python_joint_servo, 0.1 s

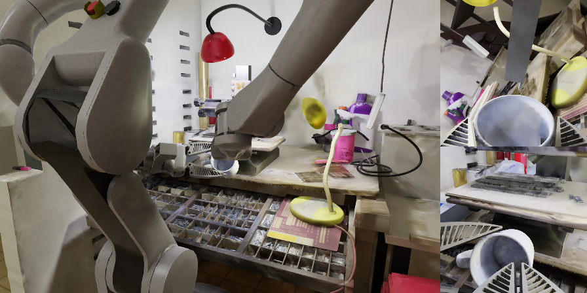R joints -121 -56 -27 -117 4 33 -33, 150 -122 113, 83 38 -40, 42 -91 0, 4. L joints 98 20 18 -94 80 -35 32, 180 -73 84, 63 -77 -9, -46 -27 -84, 83. Camera -619 -460 320, 88 43 -21, 43 -90 -1
right.servo_j([-2.114, -0.975, -0.464, -2.050, 0.063, 0.570, -0.583])
right.gripper.move(0.004)
left.servo_j([1.709, 0.357, 0.314, -1.643, 1.388, -0.617, 0.552])
left.gripper.move(0.083)

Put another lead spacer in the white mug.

right.servo_j([-2.014, -0.852, -0.543, -1.994, 0.021, 0.514, -0.556])
right.gripper.move(0.000)
left.gripper.move(0.043)
